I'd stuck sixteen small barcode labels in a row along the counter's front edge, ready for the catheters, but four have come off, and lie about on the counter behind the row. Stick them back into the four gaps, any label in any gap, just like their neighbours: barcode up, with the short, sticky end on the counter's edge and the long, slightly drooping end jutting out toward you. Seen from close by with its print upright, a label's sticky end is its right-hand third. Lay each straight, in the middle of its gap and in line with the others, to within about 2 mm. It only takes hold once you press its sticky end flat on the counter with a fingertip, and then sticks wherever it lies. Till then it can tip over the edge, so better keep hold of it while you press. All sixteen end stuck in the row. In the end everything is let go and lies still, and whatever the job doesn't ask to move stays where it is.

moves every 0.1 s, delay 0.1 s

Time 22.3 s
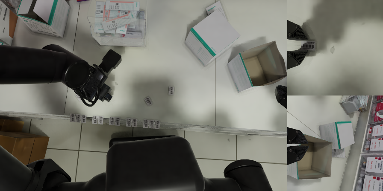C579 R606666288463558573590501544003e600674183 L459711289500600501584501445020e417578268

L501500498
L501501498
hold
L500487499
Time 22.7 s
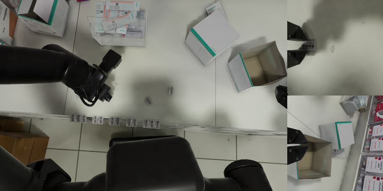C579 R606666288463558573590501544003e600674183 L459711289500600501583500445018e417577268

L500473499
L501464504
L501463505
L501477505
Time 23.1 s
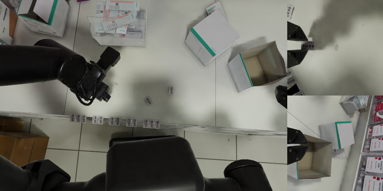C579 R606666288463558573590501544003e600674183 L459702287500600499584499445018e416572263

L501491506
L500498502
L500498501
hold
